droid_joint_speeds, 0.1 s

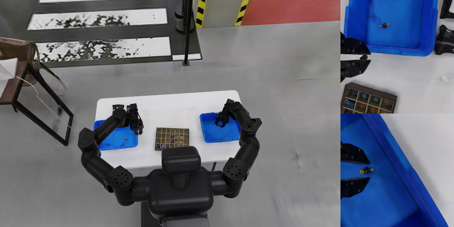R joints -72 -40 93 -41 -142 49 -43, 518 -379 31, 6 -2 -100, -50 -87 -1, 27. L joints -72 48 -83 -84 153 45 73, 450 227 120, 1 1 -100, 12 -99 -1, 11. Camera -160 44 1437, 50 -3 -87, -7 -100 0

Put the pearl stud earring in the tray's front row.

[0.03, 0.04, 0.02, 0.07, 0.04, 0.00, 0.07, 0.74, 0.15, -0.37, -0.04, -0.39, 0.01, -0.73, 0.26, 0.96]
